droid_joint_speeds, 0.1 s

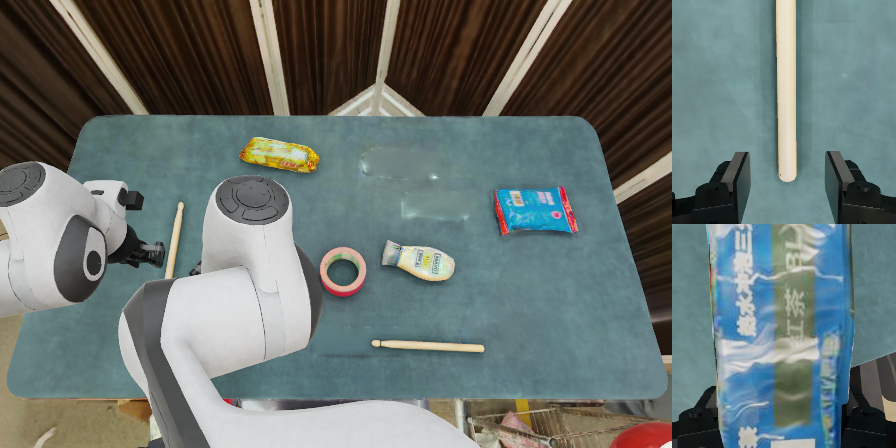R joints 0 -5 45 -137 33 132 5, 305 145 217, -20 29 -94, -47 -87 -17, 44. L joints 16 -5 -2 -153 0 148 -34, 402 352 124, 0 -1 -100, 6 -100 0, 38. Camera 220 -35 847, 37 2 -93, 7 -100 1

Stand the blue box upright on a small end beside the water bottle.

[-0.15, 0.17, -0.30, 0.20, 0.27, -0.41, -0.28, 0.95, 0.00, 0.00, 0.00, 0.00, 0.00, 0.00, 0.00, 0.55]
